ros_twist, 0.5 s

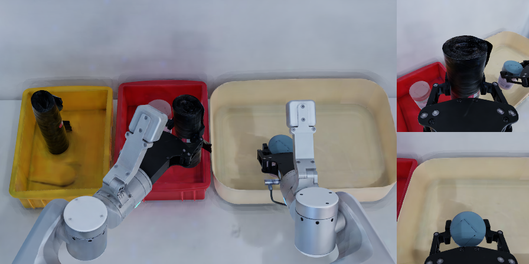R 651 -165 108, 81 8 -58, 9 -100 -1, 49. L 636 6 204, 82 -53 -21, -54 -84 0, 39. Camera 96 -25 1039, 54 1 -84, 2 -100 0

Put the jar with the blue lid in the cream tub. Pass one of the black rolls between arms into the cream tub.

right_twist: {linear: {x: 0.000, y: -0.018, z: -0.019}, angular: {x: 0.00, y: 0.00, z: -0.01}}
right_gripper: {position: 0.008}
left_twist: {linear: {x: 0.000, y: -0.026, z: -0.004}, angular: {x: 0.00, y: 0.00, z: -0.06}}
left_gripper: {position: 0.000}
